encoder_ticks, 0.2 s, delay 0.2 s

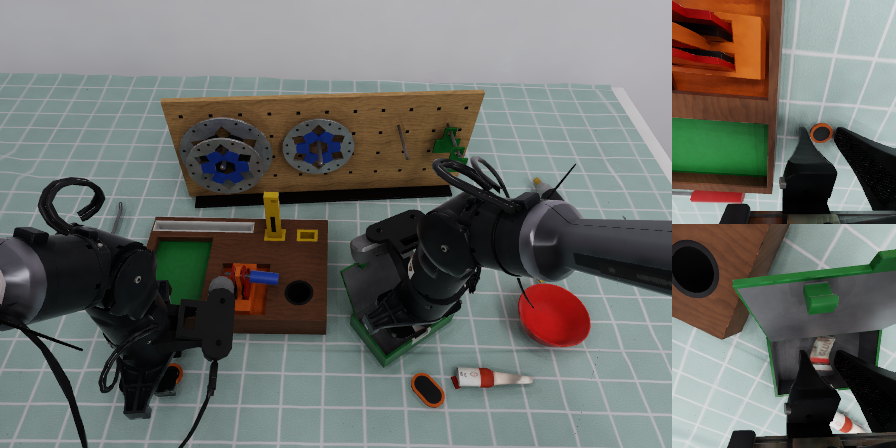R joints 36 111 -68 0 40 7, 317 -72 16, 15 10 -98, 47 -88 -1, 38. L joints -24 94 -44 -1 41 66, 246 210 13, 1 -1 -100, -100 -7 -1, 38. Camera 34 32 551, 63 -2 -78, 0 -100 3
2459,3310,1271,2049,2507,2125,38,1778,3122,1546,2040,2514,2798,38

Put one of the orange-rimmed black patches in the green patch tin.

2456,3283,1253,2050,2542,2127,0,1769,3088,1533,2048,2546,2806,0
